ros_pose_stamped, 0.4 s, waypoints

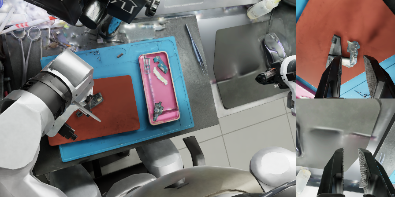R 123 -366 90, 0 -1 -100, -8 100 -1, 17. L 222 62 32, -13 -9 -99, 85 51 -16, 27. Camera 210 140 702, -6 -33 -94, -34 -88 33
right_pose: {position: {x: 0.1232, y: -0.3662, z: 0.0900}, orientation: {x: 0.039, y: -0.999, z: 0.004, w: 0.001}}
right_gripper: {position: 0.0169}
left_pose: {position: {x: 0.2217, y: 0.0618, z: 0.0320}, orientation: {x: -0.490, y: -0.868, z: 0.074, w: 0.036}}
left_gripper: {position: 0.0270}

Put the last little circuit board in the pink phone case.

right_pose: {position: {x: 0.1233, y: -0.3663, z: 0.0900}, orientation: {x: 0.039, y: -0.999, z: 0.004, w: 0.000}}
right_gripper: {position: 0.0158}
left_pose: {position: {x: 0.2197, y: 0.0633, z: 0.0154}, orientation: {x: -0.488, y: -0.869, z: 0.072, w: 0.040}}
left_gripper: {position: 0.0258}
